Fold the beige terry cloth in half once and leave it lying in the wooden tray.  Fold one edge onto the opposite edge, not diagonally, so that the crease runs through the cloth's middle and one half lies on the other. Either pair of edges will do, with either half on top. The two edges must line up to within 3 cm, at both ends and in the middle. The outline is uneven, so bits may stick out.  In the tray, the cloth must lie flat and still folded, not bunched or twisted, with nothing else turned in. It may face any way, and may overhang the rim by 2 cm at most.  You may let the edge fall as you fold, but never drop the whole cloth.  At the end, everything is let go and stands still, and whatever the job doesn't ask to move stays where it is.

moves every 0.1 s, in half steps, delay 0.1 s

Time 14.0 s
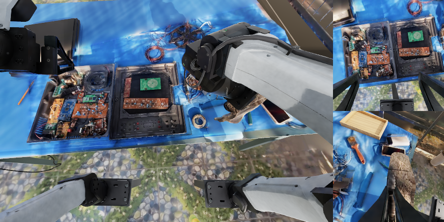C566 R557590303573565523546479414010 L432561305502588547600500496098

R503466510512496495491
R503466510512496495491
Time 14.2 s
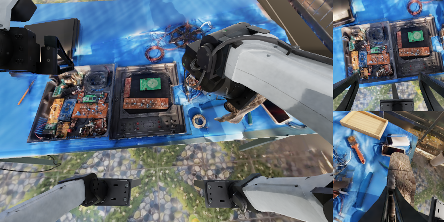C566 R557590303573565523546479414010 L432561305502588547600500496098

R503466510512496495491
R503468510512496495491
R503468510512496495491
R503468510512496497491
R503468508512496497491
R521468532510484497491
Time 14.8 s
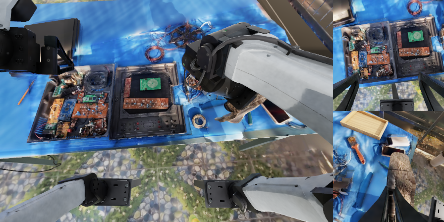C566 R557590304573565523546479414010 L432561305502588547600500496098

R541468555508474497491
R559468557499466492491
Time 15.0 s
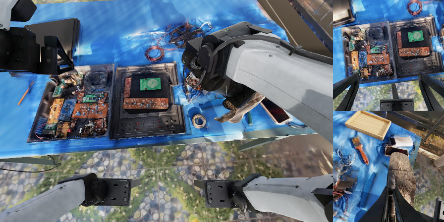C566 R556590306571565526548482414010 L432561305502588547600500496098

R571470550488460483491
R569474550484456481491
